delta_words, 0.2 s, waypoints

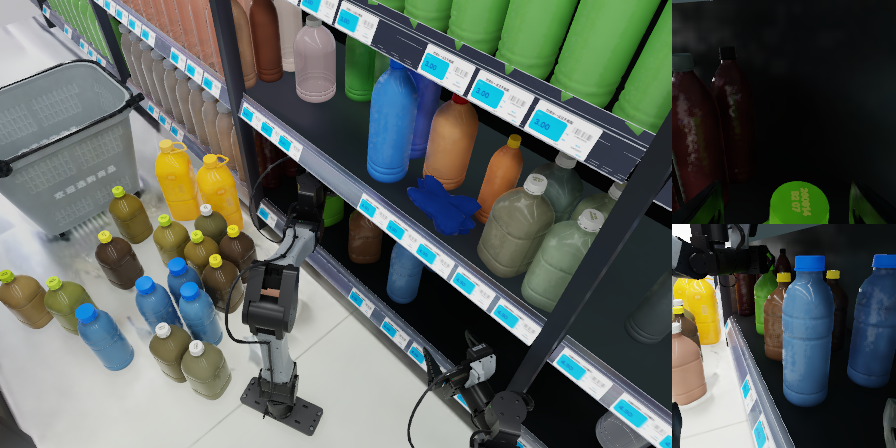R 230 912 465, -38 -5 92, 92 -1 38, 98. L -37 859 960, 12 0 99, 99 -2 -12, 62. Camera 1197, 0 75 66, 100 0 0

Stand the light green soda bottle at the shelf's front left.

R left 1 tipaway 0 open 1 L down 60 near 10 tipnear 4 tipleft 1 open 1
